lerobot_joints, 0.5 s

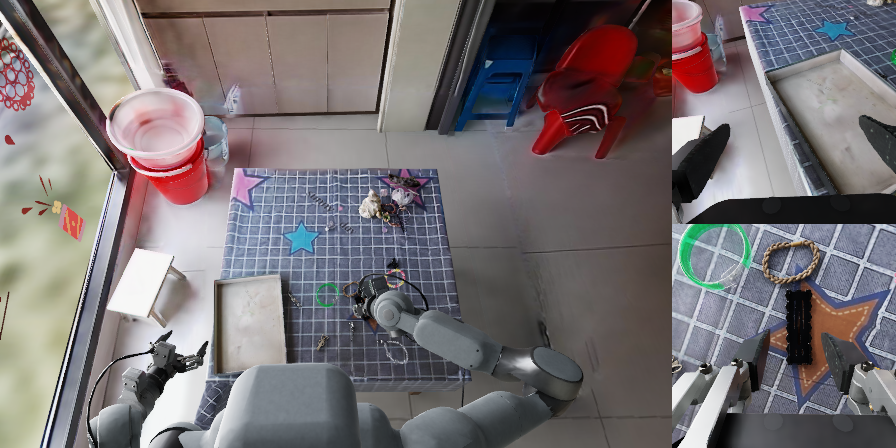R joints -13 30 -45 119 112 -40 54, 418 -160 54, 33 12 -94, 34 -94 -1, 47. L joints 118 -73 -71 -134 -25 28 35, 303 326 155, 79 -23 -57, -27 -96 2, 100. Camera 4 -39 1291, 50 -3 -87, -1 -100 2
{"right_j1.pos": -12.9, "right_j2.pos": 29.8, "right_j3.pos": -45.4, "right_j4.pos": 118.8, "right_j5.pos": 111.9, "right_j6.pos": -40.2, "right_j7.pos": 53.9, "right_grip.pos": 47, "left_j1.pos": 117.9, "left_j2.pos": -72.9, "left_j3.pos": -70.6, "left_j4.pos": -134.4, "left_j5.pos": -25.0, "left_j6.pos": 27.7, "left_j7.pos": 35.0, "left_grip.pos": 100}

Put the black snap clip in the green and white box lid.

{"right_j1.pos": -13.5, "right_j2.pos": 30.3, "right_j3.pos": -46.4, "right_j4.pos": 116.6, "right_j5.pos": 108.5, "right_j6.pos": -40.5, "right_j7.pos": 50.4, "right_grip.pos": 46, "left_j1.pos": 117.9, "left_j2.pos": -72.9, "left_j3.pos": -70.6, "left_j4.pos": -134.4, "left_j5.pos": -25.0, "left_j6.pos": 27.7, "left_j7.pos": 35.0, "left_grip.pos": 100}
